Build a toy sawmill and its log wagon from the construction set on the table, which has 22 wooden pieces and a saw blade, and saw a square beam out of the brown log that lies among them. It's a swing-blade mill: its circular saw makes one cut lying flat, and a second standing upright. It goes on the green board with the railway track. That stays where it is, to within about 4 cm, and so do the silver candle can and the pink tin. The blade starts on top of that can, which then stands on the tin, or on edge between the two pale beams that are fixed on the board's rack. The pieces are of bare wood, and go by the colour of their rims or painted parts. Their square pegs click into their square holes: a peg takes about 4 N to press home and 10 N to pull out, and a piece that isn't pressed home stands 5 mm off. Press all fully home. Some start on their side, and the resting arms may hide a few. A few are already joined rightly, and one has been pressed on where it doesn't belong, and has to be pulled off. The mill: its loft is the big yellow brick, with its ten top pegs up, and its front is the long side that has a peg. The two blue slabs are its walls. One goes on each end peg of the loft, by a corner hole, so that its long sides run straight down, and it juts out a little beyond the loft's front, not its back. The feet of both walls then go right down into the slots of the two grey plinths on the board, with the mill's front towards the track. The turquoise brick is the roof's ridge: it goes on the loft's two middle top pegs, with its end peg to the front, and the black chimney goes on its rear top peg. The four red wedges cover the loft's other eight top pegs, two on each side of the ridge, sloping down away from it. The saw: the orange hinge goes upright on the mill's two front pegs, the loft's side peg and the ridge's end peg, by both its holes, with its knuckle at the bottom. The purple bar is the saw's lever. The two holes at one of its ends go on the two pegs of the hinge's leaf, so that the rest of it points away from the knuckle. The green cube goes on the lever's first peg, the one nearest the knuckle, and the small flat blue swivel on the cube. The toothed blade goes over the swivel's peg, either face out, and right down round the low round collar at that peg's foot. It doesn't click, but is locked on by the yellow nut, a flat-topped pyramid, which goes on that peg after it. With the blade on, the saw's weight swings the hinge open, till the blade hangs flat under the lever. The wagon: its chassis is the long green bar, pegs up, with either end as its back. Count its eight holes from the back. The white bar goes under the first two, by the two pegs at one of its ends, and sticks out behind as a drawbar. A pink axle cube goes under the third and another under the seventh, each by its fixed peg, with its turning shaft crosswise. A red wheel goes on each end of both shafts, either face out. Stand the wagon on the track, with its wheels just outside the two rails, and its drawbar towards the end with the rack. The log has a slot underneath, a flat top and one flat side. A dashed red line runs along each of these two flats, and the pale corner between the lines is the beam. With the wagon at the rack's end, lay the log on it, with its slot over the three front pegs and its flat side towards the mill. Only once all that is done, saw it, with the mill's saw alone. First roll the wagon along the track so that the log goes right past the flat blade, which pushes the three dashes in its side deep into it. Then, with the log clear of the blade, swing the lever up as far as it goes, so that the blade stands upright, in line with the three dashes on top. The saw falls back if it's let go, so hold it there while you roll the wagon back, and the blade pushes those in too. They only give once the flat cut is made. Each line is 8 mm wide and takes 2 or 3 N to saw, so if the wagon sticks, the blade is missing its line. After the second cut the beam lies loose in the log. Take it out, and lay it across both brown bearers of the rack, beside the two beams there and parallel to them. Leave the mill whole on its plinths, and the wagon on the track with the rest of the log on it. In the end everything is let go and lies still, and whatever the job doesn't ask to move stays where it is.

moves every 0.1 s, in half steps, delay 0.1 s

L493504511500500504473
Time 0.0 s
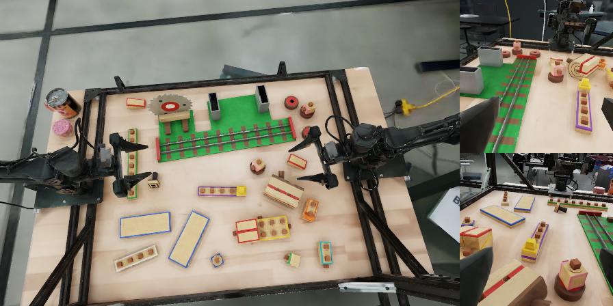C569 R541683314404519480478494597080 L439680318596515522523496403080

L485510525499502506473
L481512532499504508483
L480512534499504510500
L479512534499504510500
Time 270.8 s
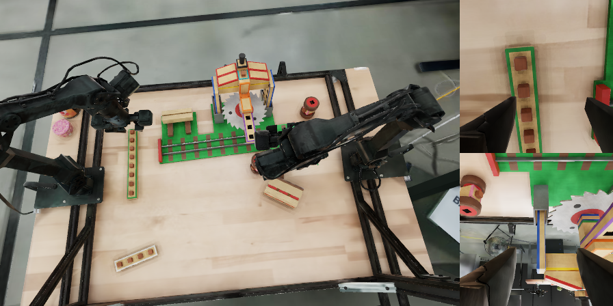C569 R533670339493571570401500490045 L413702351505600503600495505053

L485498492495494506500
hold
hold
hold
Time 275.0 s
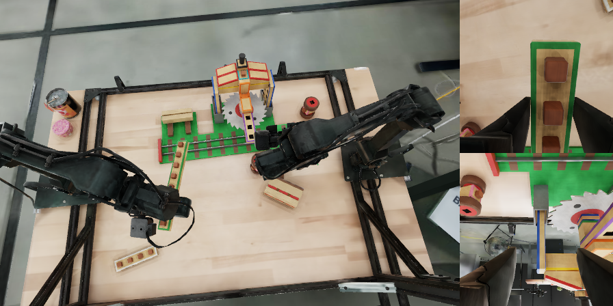C569 R533670339493571570401500490045 L454679277519598492404520521031

L437586411521602514490
L430584421519600514490
L425582430517598514490
L444576454511570509490
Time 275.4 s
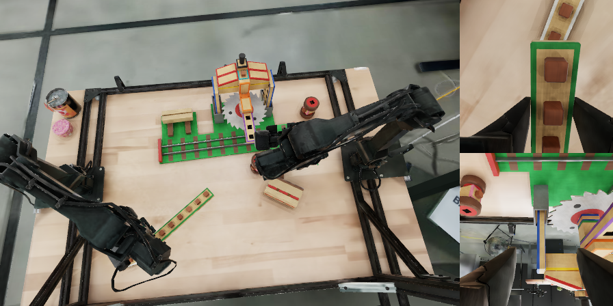C569 R533670339493571570401500490045 L443693262506600496434507575031

L466570475507542507490
L487540491502516502490
L496512498
hold
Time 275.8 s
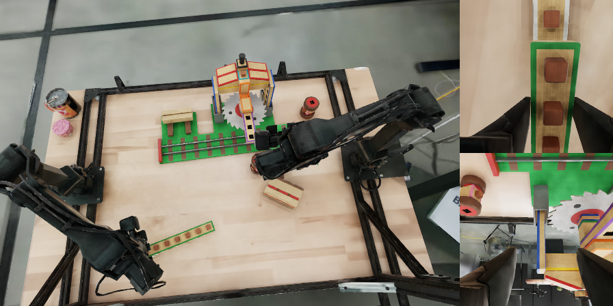C569 R533670339493571570401500490045 L434706255500600500465500594031

hold
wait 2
L500510500
L500516500
L502518498
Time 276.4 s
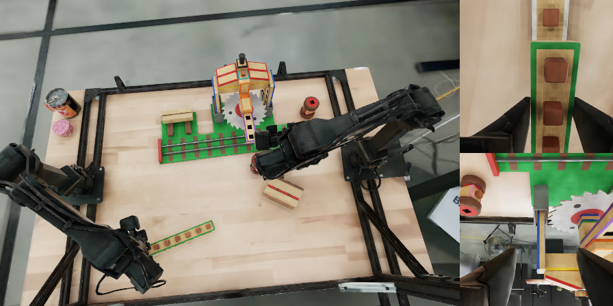C569 R533670339493571570401500490045 L435707256500600499465501593031

L502514498
L500510500
L500508500
L498510500
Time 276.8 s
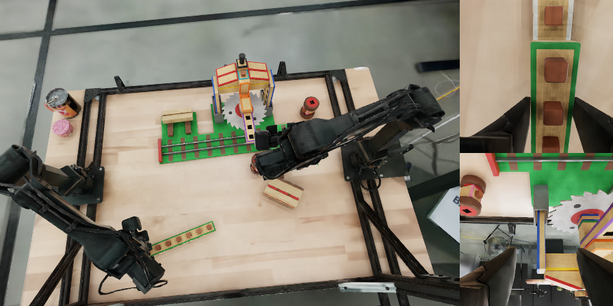C569 R533670339493571570401500490045 L435710255500600499465501593031

L500510500
L502510500
L500508500
hold
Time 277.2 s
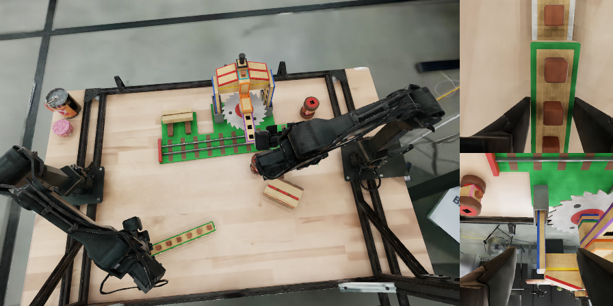C569 R533670339493571570401500490045 L435712255500600499464501593031

hold
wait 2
L500506500500498500490
L498510502
L498512504502498502490
